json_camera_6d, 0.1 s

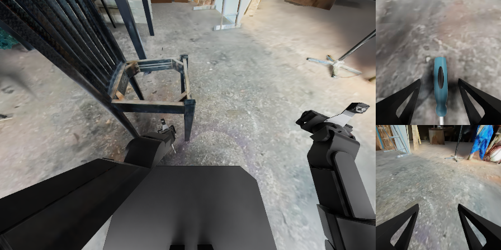R 531 -29 434, 53 -49 69, 82 50 -27, 79. L -175 45 839, -31 -12 94, 90 -35 25, 79. Base. Camera 768, 2 -50 -86
{"right": {"position": [0.531, -0.029, 0.434], "rotation": [0.215, -0.715, -0.665, 0.820, 0.502, -0.274], "gripper": 0.079}, "left": {"position": [-0.175, 0.045, 0.839], "rotation": [-0.301, -0.929, -0.217, 0.903, -0.350, 0.249], "gripper": 0.079}, "base": [0.000, 0.000, 0.000]}

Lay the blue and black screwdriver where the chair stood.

{"right": {"position": [0.531, -0.029, 0.434], "rotation": [0.215, -0.715, -0.665, 0.820, 0.502, -0.274], "gripper": 0.080}, "left": {"position": [-0.171, 0.046, 0.839], "rotation": [-0.313, -0.929, -0.198, 0.902, -0.356, 0.244], "gripper": 0.039}, "base": [0.000, 0.000, 0.000]}
